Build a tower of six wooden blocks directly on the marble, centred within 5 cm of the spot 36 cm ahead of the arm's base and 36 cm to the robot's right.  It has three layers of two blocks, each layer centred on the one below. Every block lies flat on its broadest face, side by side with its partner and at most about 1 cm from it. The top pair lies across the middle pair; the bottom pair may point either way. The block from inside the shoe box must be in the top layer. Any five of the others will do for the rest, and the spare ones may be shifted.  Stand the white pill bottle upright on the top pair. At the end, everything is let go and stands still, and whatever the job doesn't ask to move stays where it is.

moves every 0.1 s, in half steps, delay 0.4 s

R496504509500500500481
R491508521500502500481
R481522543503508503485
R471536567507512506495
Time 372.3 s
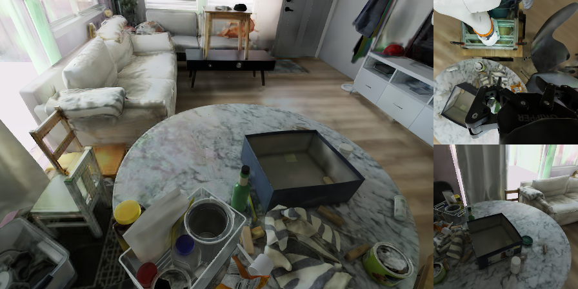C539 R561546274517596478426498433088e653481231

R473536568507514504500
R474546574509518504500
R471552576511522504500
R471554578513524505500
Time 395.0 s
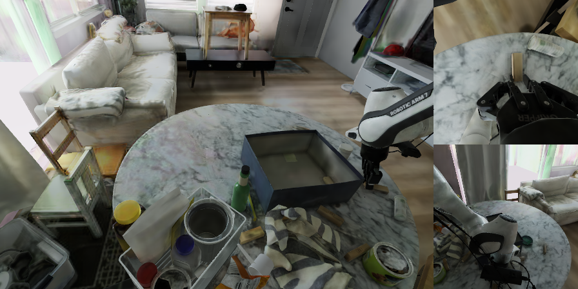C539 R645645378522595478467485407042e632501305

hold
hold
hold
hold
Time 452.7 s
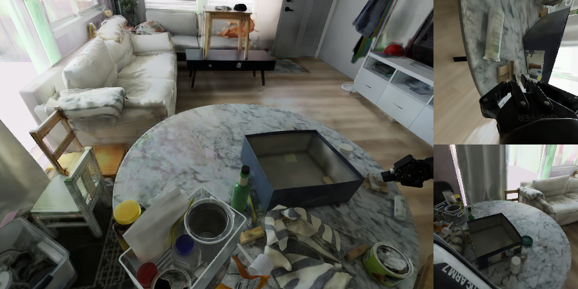C539 R653631382427564523438423519024e653500303

R487476569491496476500
R489474579491494474500
R480476594492492472500
R476482601492492470500
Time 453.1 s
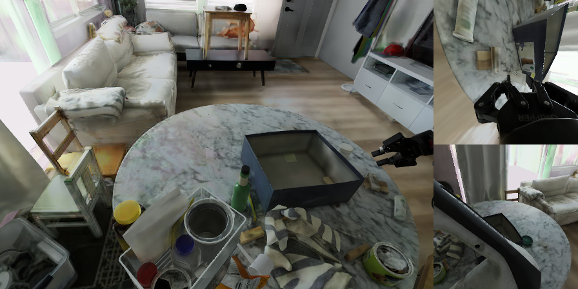C539 R647623393432571518431429517046e648498302

R474490603492492470500
R466506601492492470500
R459518597493492468500
R456528591493494468500
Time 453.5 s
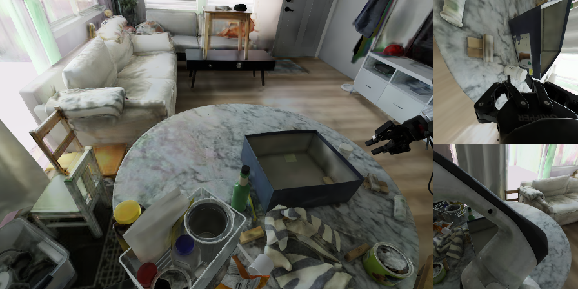C539 R643617403438577513424437515046e645499304

R448544579495494468500
R442554569497494469500
R440562559498496471500
R445562547498496473500
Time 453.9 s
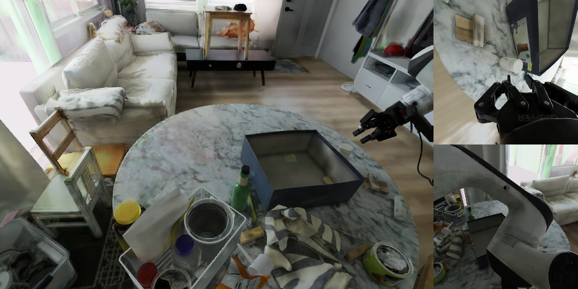C539 R637617414446584507417446513046e640504309

R453558537499498477500
R465550531500500480500
R474540527502500482500
R481528522501500484500
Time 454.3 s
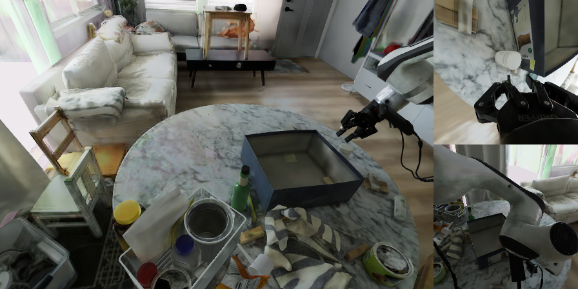C539 R629623420454589504412454510046e635509313

R485522521501502486500
R488518520501502488500
R490518518503502488500
R490518516503502488500
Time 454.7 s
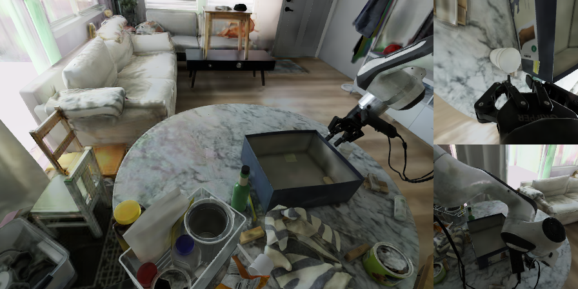C539 R622632422460592502409460509046e631514317

R490516516503502488500
R491516512502502490500
R492514510502502490500
R494510511502502490500
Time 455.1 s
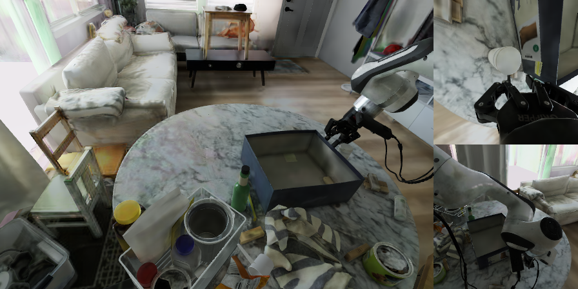C539 R621634422462592501408462508046e629516317

R496506511502502490500
R495502513502502492500
R495500513504502493500
R495500513504502493500
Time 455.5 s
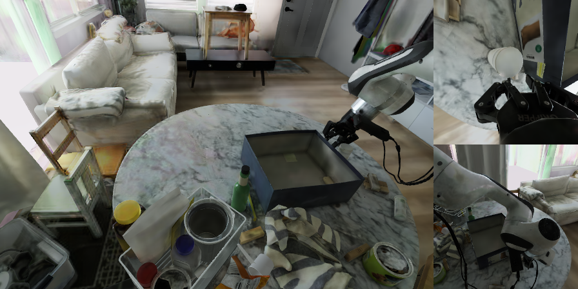C539 R620636422462593501408462508046e629517318

R495500513504502493500
R494500509502502492500
R496500507501502494500
R499500504
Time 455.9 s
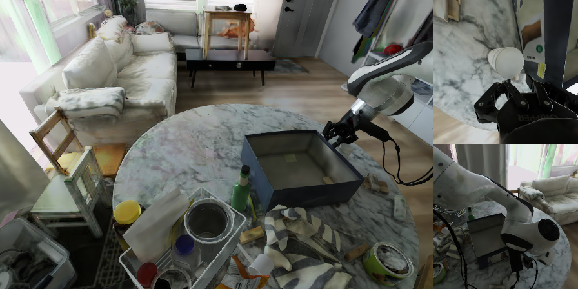C539 R620636422463593502408463508046e628517318

R503500503
R508500502
R508500500
R504502501
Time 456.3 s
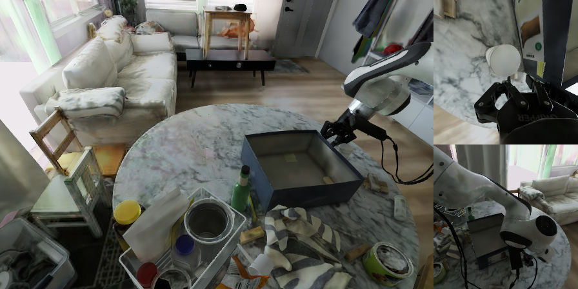C539 R619636423466594503407465509046e627517318

hold
hold
hold
hold
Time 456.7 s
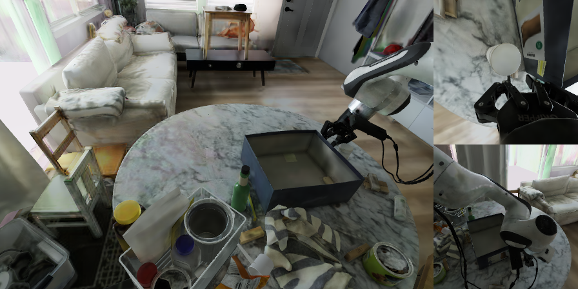C539 R620636423466594503406466509046e627517318

hold
hold
hold
R496508499
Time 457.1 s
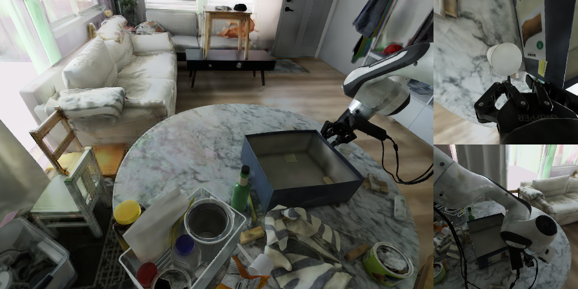C539 R620637423466594503406466509046e627517318

R494518501500498502500
R493520503
R493522505
R490520506
R489520506
R489516506
R489516504
R489516502
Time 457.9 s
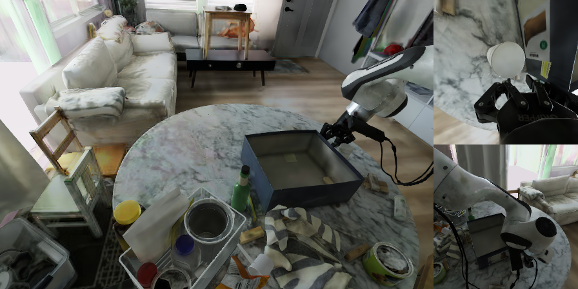C539 R620640423467594502406467509046e627519319

R489514502
R491508504
R492504507
R492502507
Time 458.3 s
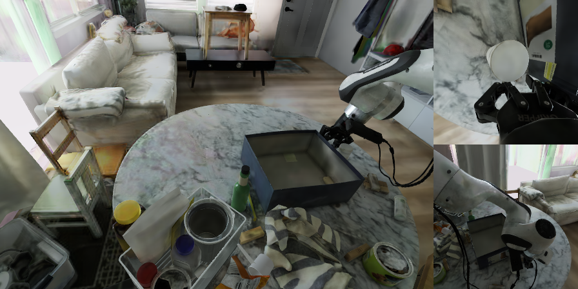C539 R619642423467594501406467509046e627521320

R492500507
R492500507
R493500505
R495500503
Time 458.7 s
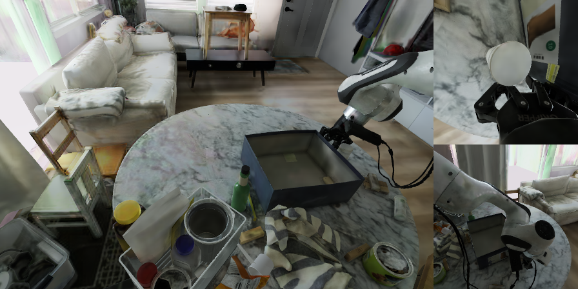C539 R619643423467594501406467509046e626521320

hold
hold
hold
hold
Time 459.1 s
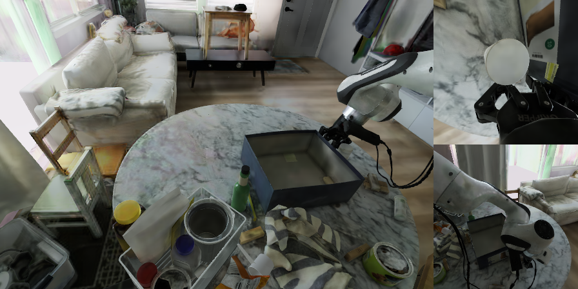C539 R618643424467594502406467509046e626521320

hold
hold
hold
hold
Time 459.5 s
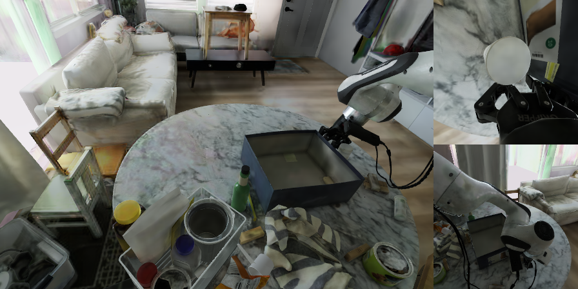C539 R618643424466594503407465508046e627521320

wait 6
R500498498498500498460
R500498498498500498460
R500498498498500498460
R500498498498500498467
R500498498498500498476
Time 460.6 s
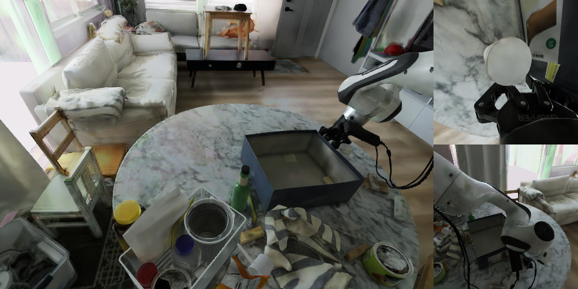C539 R618644424465594503407465508043e627521320

R501502496498500498483
R501502496498500498485
R503502497498500498485
R503502497498500498485
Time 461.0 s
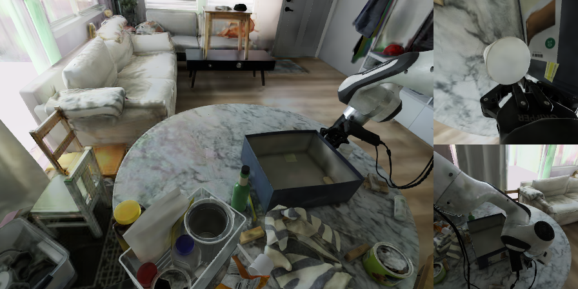C539 R618643424465594503407465508016e627521320

R503502497
R505502497
R505502497
R504502499
R505494497
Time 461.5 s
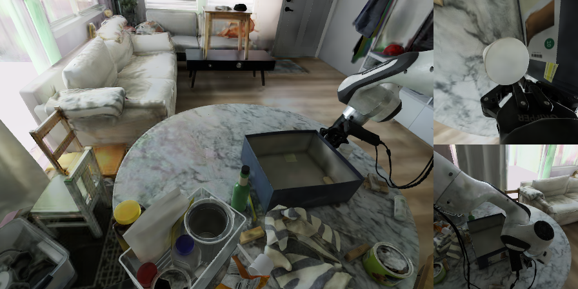C539 R617643424466594503406465508016e627521320

R505488495
R505472495
R504456493
R499432496
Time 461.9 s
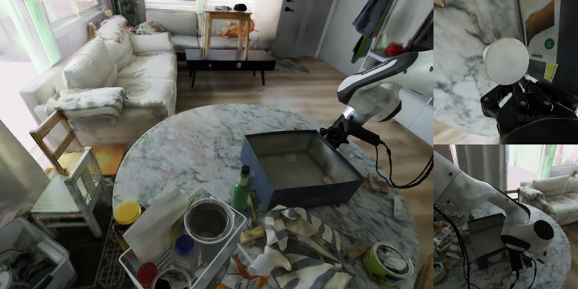C539 R618643424466594503406466508016e626521320

R497412495499502504490
R496384499499504506490
R498366502500506508490
R515356489501508515490
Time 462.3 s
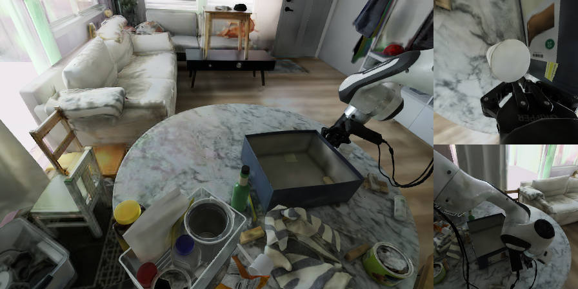C539 R619640424468595503406468508015e627519319

R532354474502510521490
R551392452501508525490
R564428440502508529490
R568460433505508534490
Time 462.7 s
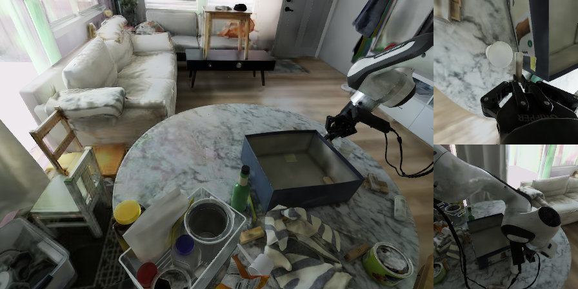C539 R620624425466594504407466511015e629512314

R542480450506504528490
R537494453508502528490
R532500454510500529490
R539504451512500531490
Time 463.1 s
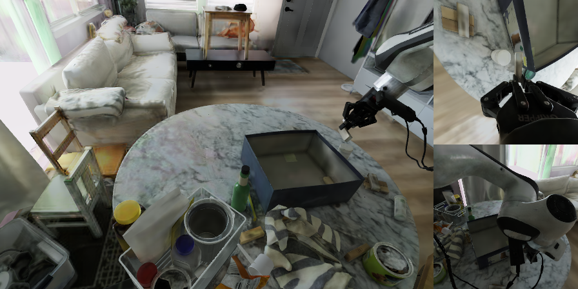C539 R629612420460591505410459516015e633504309

R530496466511500527490
R534498466513502527490
R536500467514502528490
R541506462516502532490
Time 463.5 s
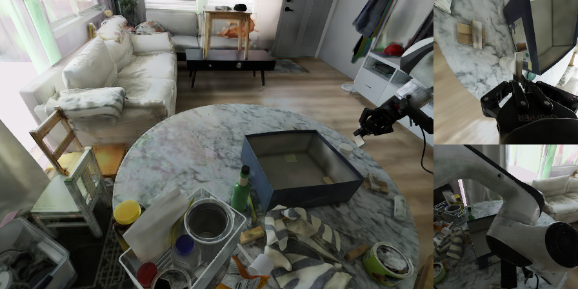C539 R639615410450586507416450519015e639500305

R531500472515502526490
R535504473516502528490
R535508473516504528490
R540516468518504530490
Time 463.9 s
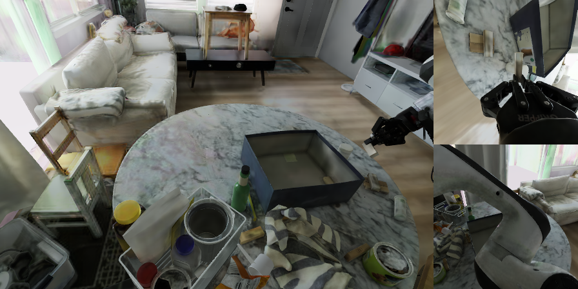C539 R647618402442581509421442520015e644500304

R533512479517504526490
R535520479518508530490
R535526479520510533490
R533528479521510535490
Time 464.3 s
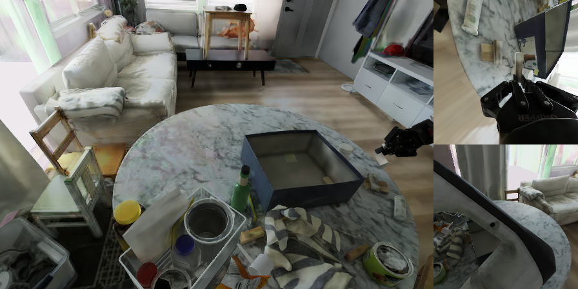C539 R654622394434574512429433521015e649500304

R526536483523512536490
R516536493522512531490
R505532503522512529490
R499518516518508520490
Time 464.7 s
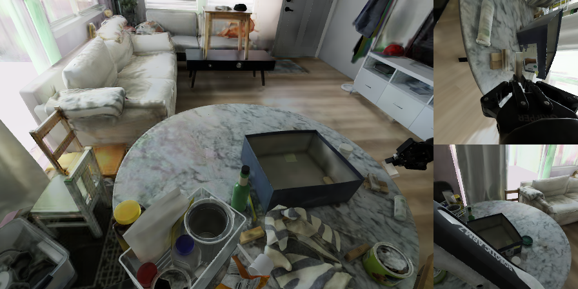C539 R659627386426565517439424522015e655502305

R496512526517506514490
R495508534516504510490
R496506538517504508490
R498504538515504505490
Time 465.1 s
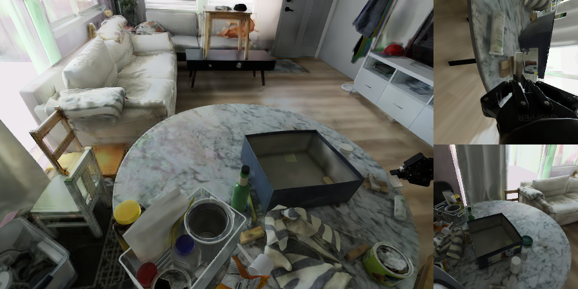C539 R661633380419554523450416522015e660506307

R502506537515504505490
R507508536515504505490
R507508536516506503490
R509508535516506503490
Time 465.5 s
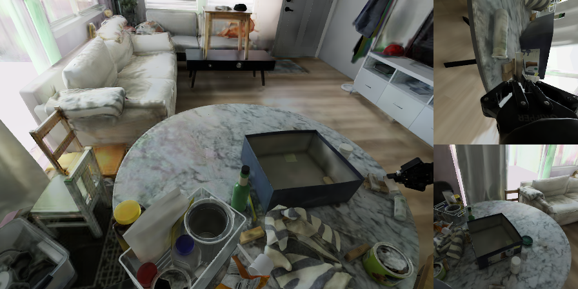C539 R659636379418552524452415521015e661508309

R509506533514504503490
R509504533514504503490
R511500535514504503490
R510498537514504503490
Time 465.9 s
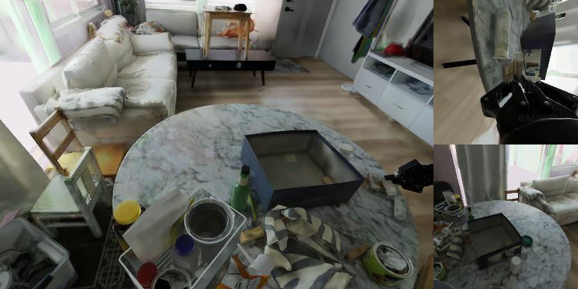C539 R658638379417551524453414521015e662509309

R510496537516504503490
R510496537516504503490
R512494537516504503490
R512496531512504503490
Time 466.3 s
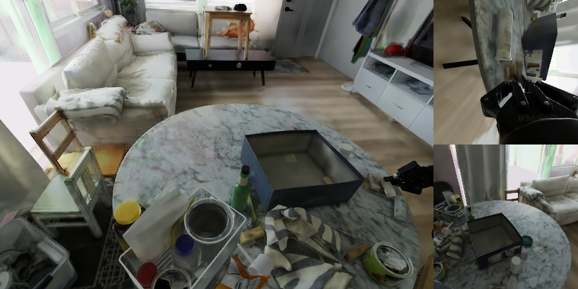C539 R658639379417551524453414521015e662510310

R509498522508504502490
R505500513
R499500506
hold
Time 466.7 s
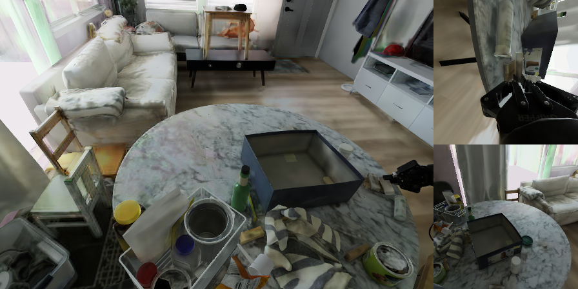C539 R659638382417549527454413518015e663510310

R497498497
R497498497
R499498496
R499498496
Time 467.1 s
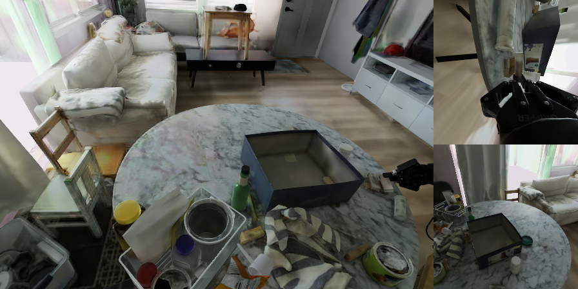C539 R660638384417548529455412516015e664511310

R499498496
R499498496
hold
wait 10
R500498500496498489490
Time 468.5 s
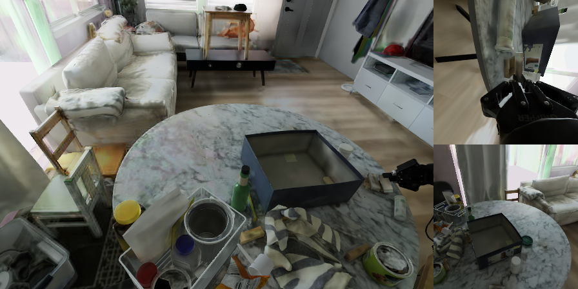C539 R659638383417548529455412516015e664511310

R502498500494498480490
R502502500491500476490
R502504498489500473490
R503506495490500479514
R504506491491500486506
R508508490492500490506
R510510490493500492500
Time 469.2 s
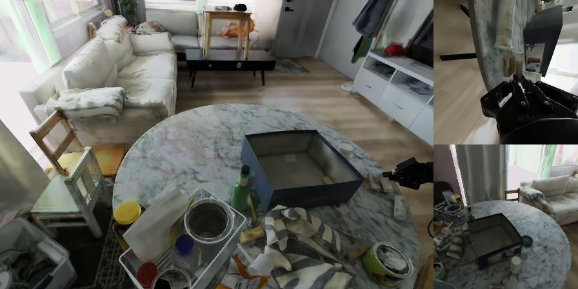C539 R659638384421554529449416517015e661509310

R512510492493500492500
R510510494493498492500
R507506497495498495500
hold
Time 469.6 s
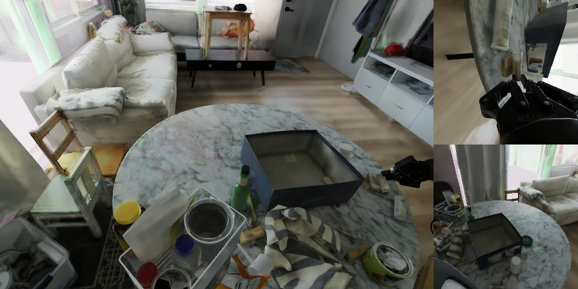C539 R659637384423557528446418518021e658507309

hold
R499502504
R497502503
R506502501
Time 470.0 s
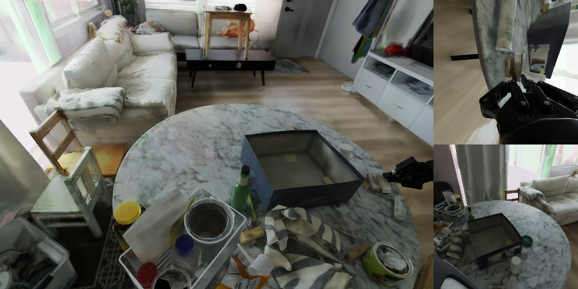C539 R660638383424560526443420520021e658507308

R513500499
R521498488
R527496481
R522494466
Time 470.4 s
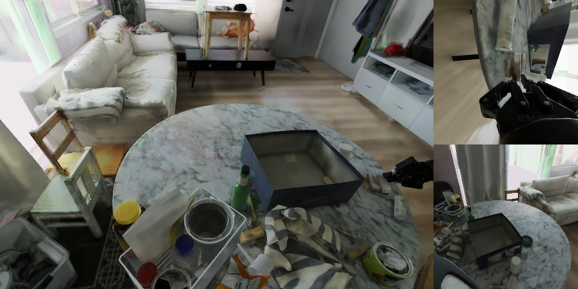C539 R660638383425560526443420520021e658506308

R516494456
R505492456
R491490467
R484490480
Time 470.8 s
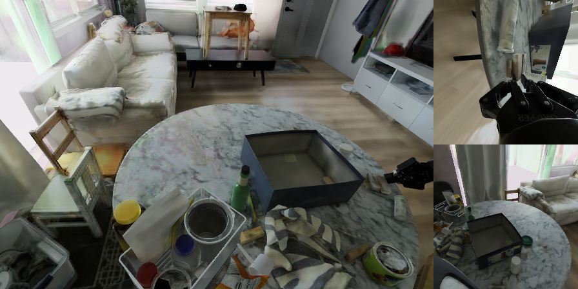C539 R662639381425561525442421521021e659506308

R480492488506498501500
R481494492506498501500
R478496497506498501500
R480498500506500499500
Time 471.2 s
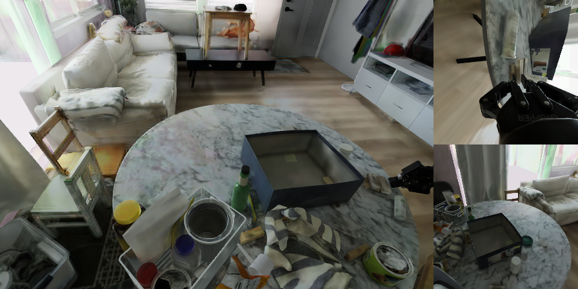C539 R662639377425561525443421523021e659505307

R479498504506500499500
R483498504506500499500
R487498503506502501500
R493498503506502501500
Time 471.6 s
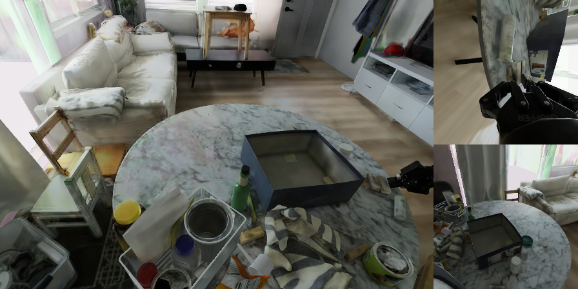C539 R659638377424561524443421522021e658504306

R497498503506504501500
R497498503506504501500
R497498503506504501500
R497498503506502501500
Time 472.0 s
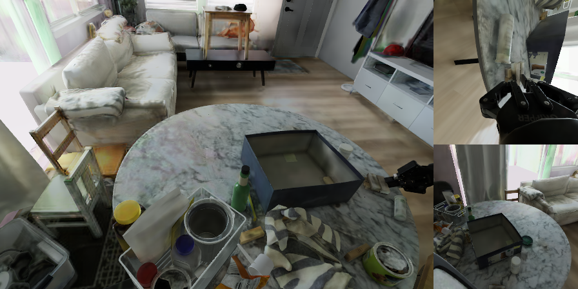C539 R658638377425561523443421522021e657504306

hold
hold
hold
hold
hold
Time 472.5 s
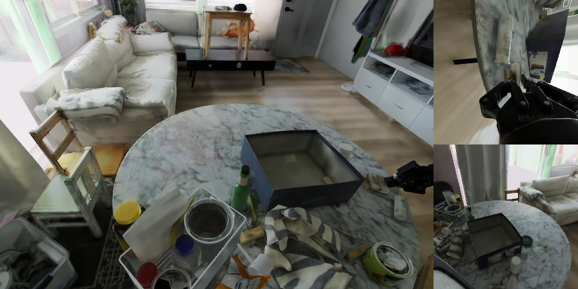C539 R657638377425561525443420521021e657503306

hold
R505494497
R509490496
R516462493
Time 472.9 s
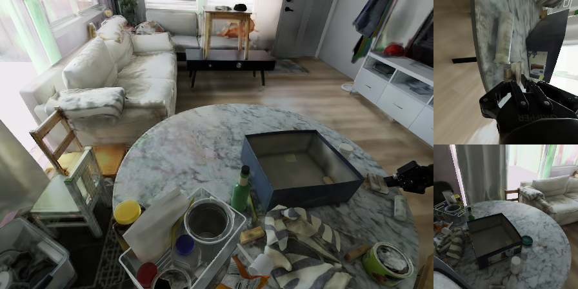C539 R657638377424560526443420520021e657503306

R521436490498502498500
R496400491495506495539
R466372489490510490539
R423372475485514484535
R392380462480516479527
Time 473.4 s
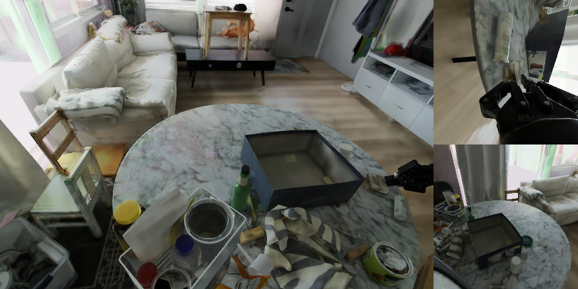C539 R658635378425560527443420519021e656501303

R382410448480516479518
R390434440479516481509
R403452438481516484500
R439472450484512488500
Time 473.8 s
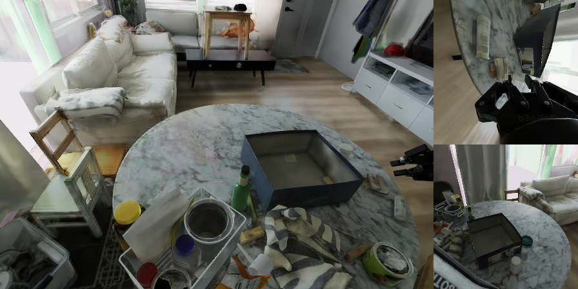C539 R652619379431565531440424525051e651491291

R444478455484512488500
R441480459485512486500
R429480458483514486500
R439480469486510489500
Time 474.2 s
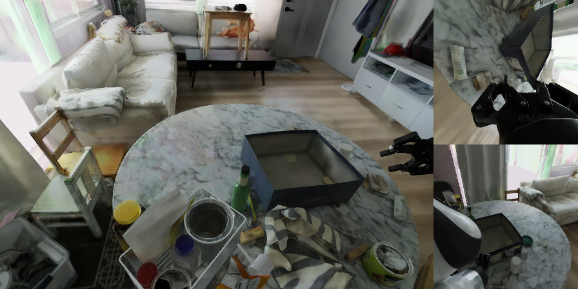C539 R635611373439573531436431535060e643482274

R433478467486512489500
R434480465486514489500
R424480461484516488500
R439484470486512491500
